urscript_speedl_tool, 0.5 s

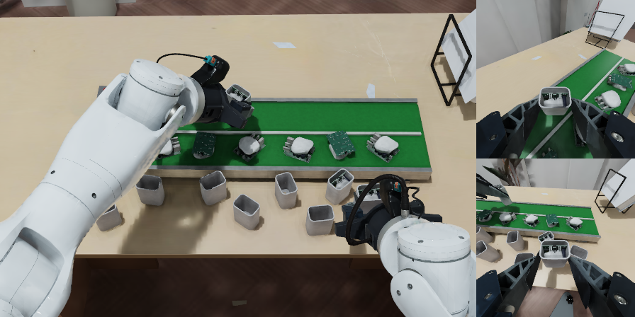R 192 766 443, -5 67 74, 100 0 7, 42. L -20 770 653, 50 66 56, 75 1 -67, 43. Camera 869, -2 82 57, 100 2 0

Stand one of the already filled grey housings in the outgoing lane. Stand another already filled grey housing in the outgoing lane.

speedl(in_tool([0.000, 0.000, 0.000, 0.00, 0.00, 0.00]), a=5) # right
rq_move(255) # right
speedl(in_tool([-0.009, -0.006, 0.044, 0.02, 0.01, -0.02]), a=5) # left
rq_move(255) # left
